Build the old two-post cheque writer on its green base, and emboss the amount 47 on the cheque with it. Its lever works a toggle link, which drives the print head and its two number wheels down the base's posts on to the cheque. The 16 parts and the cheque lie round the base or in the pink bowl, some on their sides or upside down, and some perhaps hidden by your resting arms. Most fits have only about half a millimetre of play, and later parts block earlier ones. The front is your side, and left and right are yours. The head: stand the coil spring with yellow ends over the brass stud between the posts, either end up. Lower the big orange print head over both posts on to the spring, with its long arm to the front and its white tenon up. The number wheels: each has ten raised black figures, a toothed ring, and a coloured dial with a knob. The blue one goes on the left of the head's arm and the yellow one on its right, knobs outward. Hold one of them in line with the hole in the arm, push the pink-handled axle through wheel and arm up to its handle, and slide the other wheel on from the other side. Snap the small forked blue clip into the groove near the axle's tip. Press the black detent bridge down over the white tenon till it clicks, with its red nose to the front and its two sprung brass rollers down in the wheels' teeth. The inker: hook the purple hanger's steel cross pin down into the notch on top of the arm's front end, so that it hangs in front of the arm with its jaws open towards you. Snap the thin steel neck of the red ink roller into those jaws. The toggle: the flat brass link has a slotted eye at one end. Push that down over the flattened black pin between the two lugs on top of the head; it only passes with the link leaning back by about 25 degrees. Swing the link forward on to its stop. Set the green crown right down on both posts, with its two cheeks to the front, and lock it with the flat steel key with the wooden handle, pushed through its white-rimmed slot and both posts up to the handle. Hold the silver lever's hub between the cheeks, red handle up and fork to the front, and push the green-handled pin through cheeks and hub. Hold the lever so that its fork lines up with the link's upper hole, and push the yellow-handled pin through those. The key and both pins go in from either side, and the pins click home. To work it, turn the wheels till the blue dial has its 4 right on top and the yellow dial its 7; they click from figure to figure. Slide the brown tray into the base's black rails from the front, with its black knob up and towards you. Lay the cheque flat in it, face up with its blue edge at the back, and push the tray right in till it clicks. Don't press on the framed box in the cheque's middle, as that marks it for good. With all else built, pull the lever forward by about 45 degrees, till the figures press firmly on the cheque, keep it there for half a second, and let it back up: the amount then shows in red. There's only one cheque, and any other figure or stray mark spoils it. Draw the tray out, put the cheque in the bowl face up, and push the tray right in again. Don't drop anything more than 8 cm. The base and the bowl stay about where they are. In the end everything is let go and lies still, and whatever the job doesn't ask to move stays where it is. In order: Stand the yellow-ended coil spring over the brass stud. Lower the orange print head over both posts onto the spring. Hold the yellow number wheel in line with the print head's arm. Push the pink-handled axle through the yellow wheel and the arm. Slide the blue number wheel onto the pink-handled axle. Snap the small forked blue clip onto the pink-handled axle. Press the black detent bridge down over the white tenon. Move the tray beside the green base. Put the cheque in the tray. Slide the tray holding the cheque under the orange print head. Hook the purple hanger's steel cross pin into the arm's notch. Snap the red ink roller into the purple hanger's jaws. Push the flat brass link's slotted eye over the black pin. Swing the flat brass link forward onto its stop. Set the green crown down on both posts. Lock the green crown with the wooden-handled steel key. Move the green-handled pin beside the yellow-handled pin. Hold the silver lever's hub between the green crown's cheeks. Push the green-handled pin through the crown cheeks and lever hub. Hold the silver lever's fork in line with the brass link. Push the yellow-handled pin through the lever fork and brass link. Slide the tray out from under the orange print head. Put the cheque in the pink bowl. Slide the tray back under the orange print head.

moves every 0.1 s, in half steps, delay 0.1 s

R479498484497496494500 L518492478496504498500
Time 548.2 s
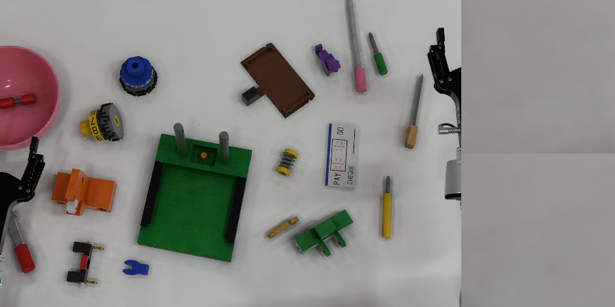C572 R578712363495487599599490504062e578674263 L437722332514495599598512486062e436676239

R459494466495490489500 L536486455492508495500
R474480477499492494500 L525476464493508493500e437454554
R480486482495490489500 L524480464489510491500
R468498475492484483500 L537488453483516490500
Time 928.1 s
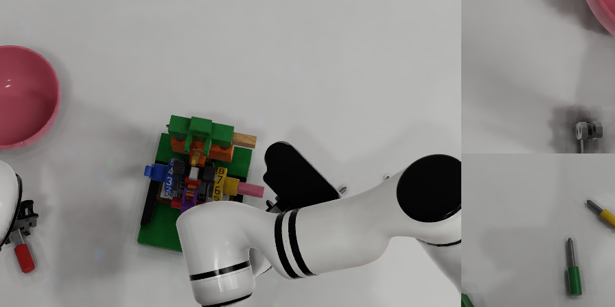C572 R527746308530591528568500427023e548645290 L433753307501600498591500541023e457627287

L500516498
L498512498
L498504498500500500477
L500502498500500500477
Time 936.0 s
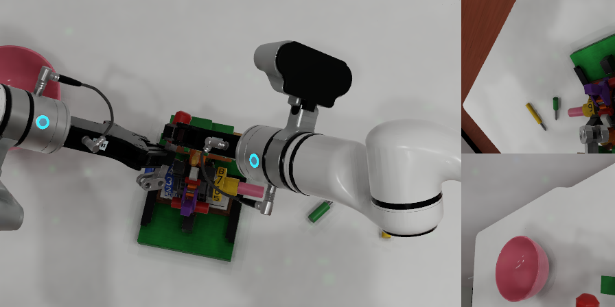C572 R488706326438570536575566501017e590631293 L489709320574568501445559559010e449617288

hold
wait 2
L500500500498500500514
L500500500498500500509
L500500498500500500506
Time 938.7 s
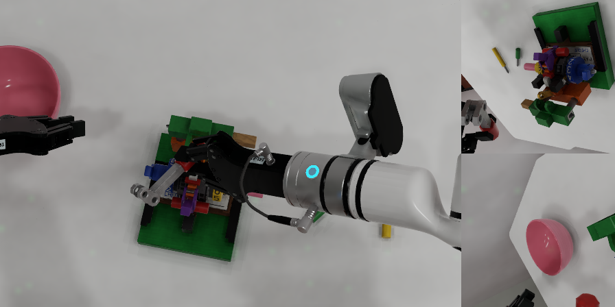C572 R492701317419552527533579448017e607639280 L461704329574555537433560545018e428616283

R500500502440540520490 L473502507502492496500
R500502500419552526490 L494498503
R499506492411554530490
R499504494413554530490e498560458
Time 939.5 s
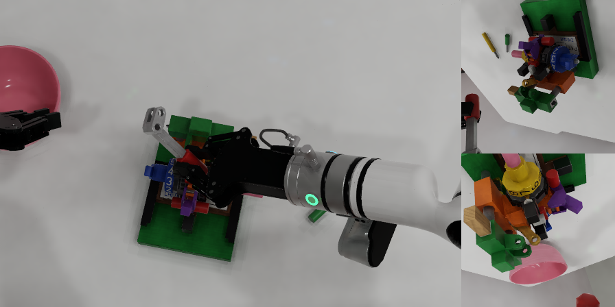C572 R492701317419552528454475415017e606655269 L456704331574553543432560542018e424619281

R499504494413556530490
R497502494417554530490
R497502494415554530490
R496500496415554530490
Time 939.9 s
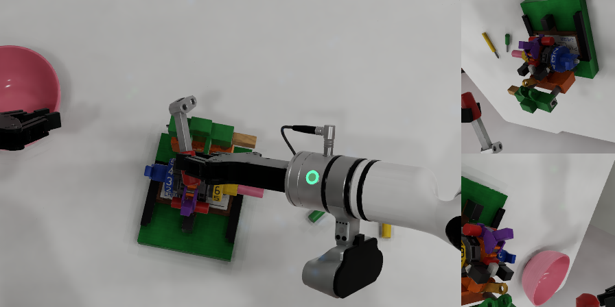C572 R492701317419552529441423475017e602663262 L455704331574553543432560542018e424619281

R496500496415552530490
R496502496415552530490
R496502496413554530490
R496502496415554528490
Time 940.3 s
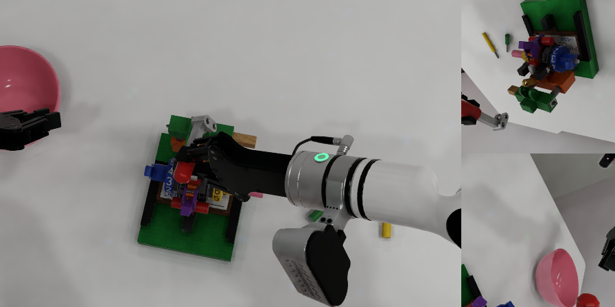C572 R492701317419552528466420550017e596669258 L455704331574553543432560542018e424619281

R496502496415554528490
R496500496415554528490
R496500496417554530490
R496500496417554530490e481510490
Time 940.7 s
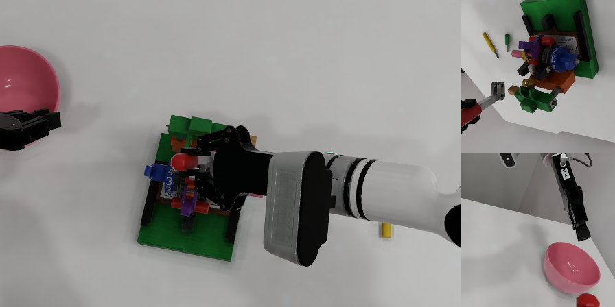C572 R492701317420553528512468594017e590674254 L455704331574553543432560542018e424619281

R502498502449522531490e512496499
R509492513487494531490
R515500534491492529490
R507504537492492525490
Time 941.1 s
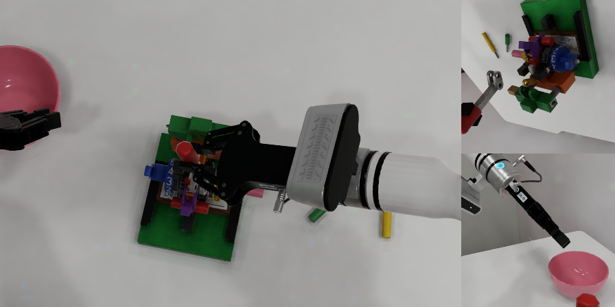C572 R493701319412542523526502596017e589674253 L455704331574553543432560542018e424619281

R501502534494492522490
R494498518495494514490
R493502511495496510490e498490524
R493504509499496508490e498490524
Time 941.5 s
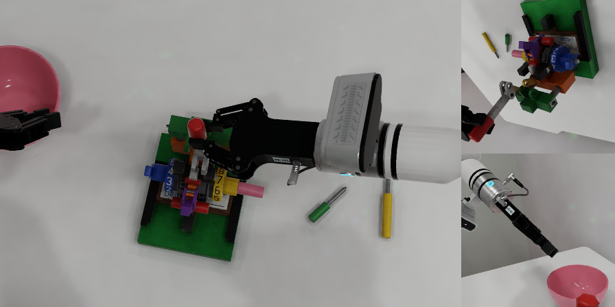C572 R494702325407532518522509597017e587673260 L455704331574553543432560542018e424619281

R501508514
R499506512500498504490
R497506512
R495504510497498506490
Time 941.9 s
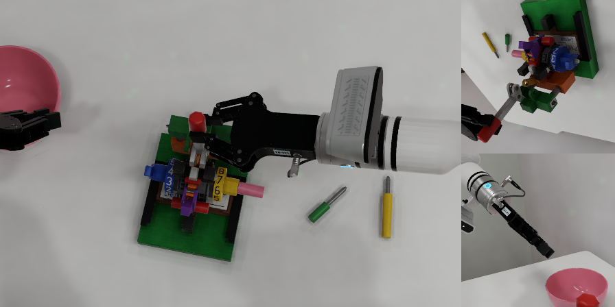C572 R495705328406529517521510597017e586672263 L455704331574553543432560542018e424619281

R493502507499496506490
R496502504
R494498499
R496498500
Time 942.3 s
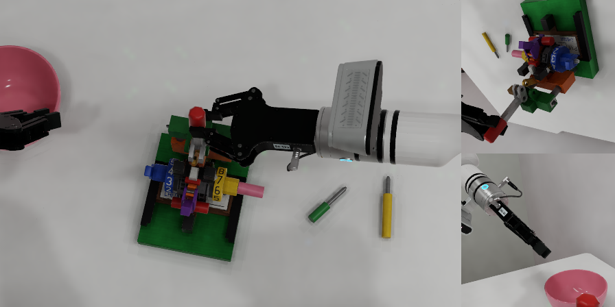C572 R494706329405527516519511598017e584671266 L455704331574553543432560542018e424619281

R496496498
R496496498
R496498498
hold
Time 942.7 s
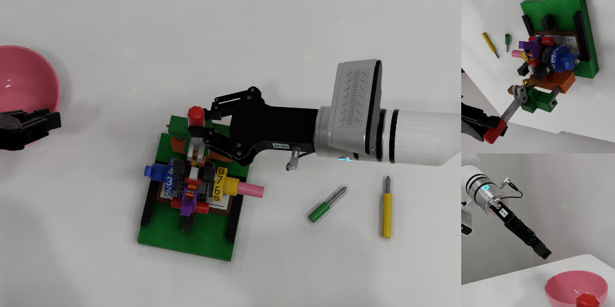C572 R494705330405527516519510598017e583671267 L455704331574553543432560542018e424619281

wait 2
R498500500500502502490
R500502500
R500506500
R500508500
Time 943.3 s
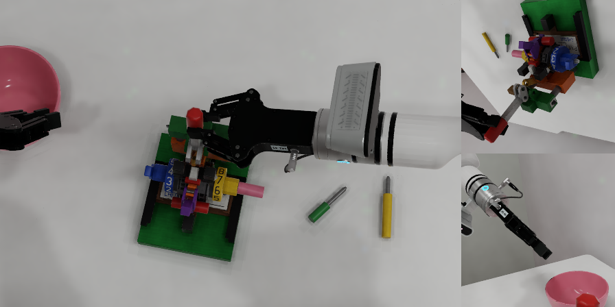C572 R494706329405526516519511597017e583671266 L455704331574553543432560542018e424619281

R500508500
R500504500
R498504500
R498506500e505494509
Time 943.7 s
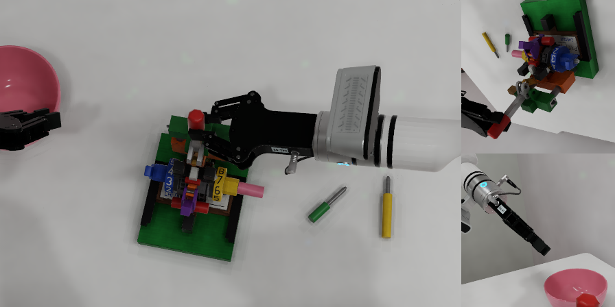C572 R494708329405526516520511597017e583671266 L455704331574553543432560542018e424619281

R498506500e505492509
R500500500
R500500500
hold
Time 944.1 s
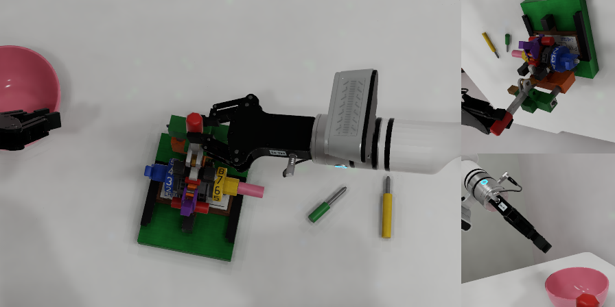C572 R493709329405526516520511597018e583671267 L455704331574553543432560542018e424619281

hold
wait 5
R500502500
R500506500
hold
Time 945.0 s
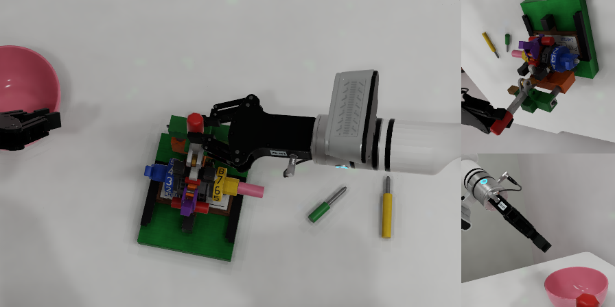C572 R494709329405526516520511597018e583671267 L455704331574553543432560542018e424619281

hold
hold
hold
L502500498e502498500
L504500498502502502500e504498502
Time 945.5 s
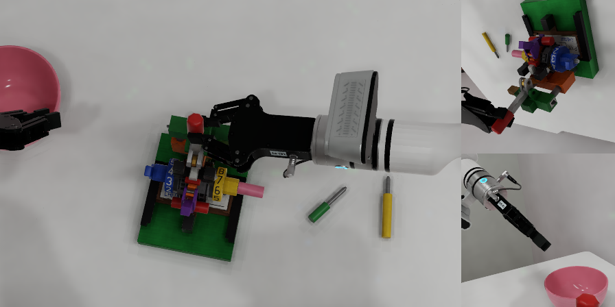C572 R494710329405526516520511597018e583670267 L455704331574553543432561542018e424619281

L506500499504504502500e506498503
L510502501508506505500e508498505
L514502497509508507500e512498505
L516502498509508507500e515496507
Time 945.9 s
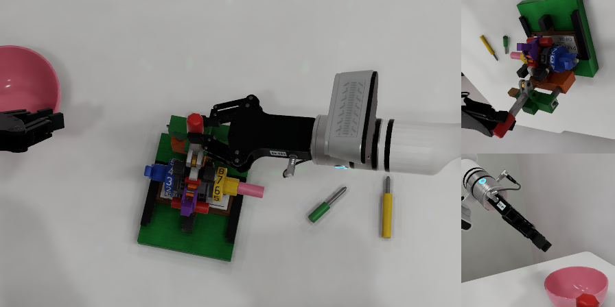C572 R494710329405526516520511597018e583670267 L457704331574552543432557547018e425619282

L518504498511510507500e515498507
L520504496513512509500e517498508
L521504494515512509500e521494510
L523504494517514512500e523494510
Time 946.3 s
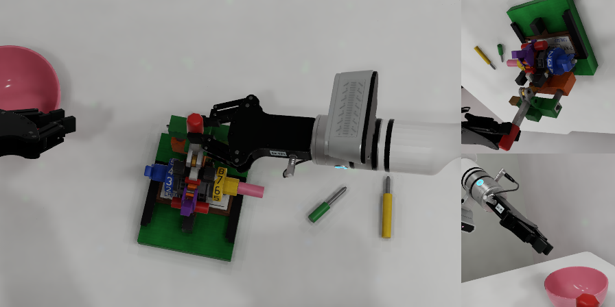C572 R494710329405526516520511597018e583670267 L460705330574553543433548557018e428618283

L525504494517516514500e525494510
L525502494519516514500e527492511
L521504494521516516500e527494511
L521506492522518518500e529494509
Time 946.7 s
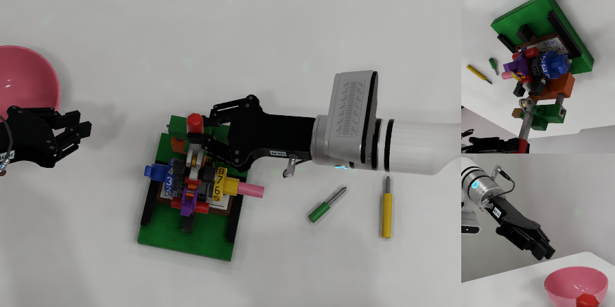C572 R494710329405526516520511597018e583670267 L464705329573554542436532570018e433617285

L521506492522518518500e531492509
L519506490522518520500e533492509
L517506492524520522500e535492507
L515506491526522525500e535492507
